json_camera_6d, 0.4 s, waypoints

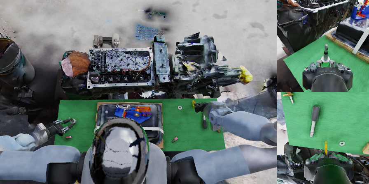R 339 73 1249, -13 -13 98, -98 20 -10, 8. L -382 175 1232, 54 -24 81, 70 66 -27, 30. Camera 1726, 1 -38 -92
{"right": {"position": [0.339, 0.073, 1.249], "rotation": [0.180, 0.972, 0.150, -0.976, 0.196, -0.099], "gripper": 0.008}, "left": {"position": [-0.382, 0.175, 1.232], "rotation": [0.469, -0.710, -0.525, 0.703, 0.660, -0.266], "gripper": 0.030}}

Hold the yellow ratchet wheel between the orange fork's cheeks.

{"right": {"position": [0.336, 0.068, 1.235], "rotation": [0.181, 0.972, 0.148, -0.975, 0.197, -0.102], "gripper": 0.000}, "left": {"position": [-0.381, 0.173, 1.229], "rotation": [0.775, -0.233, -0.587, 0.332, 0.941, 0.064], "gripper": 0.000}}
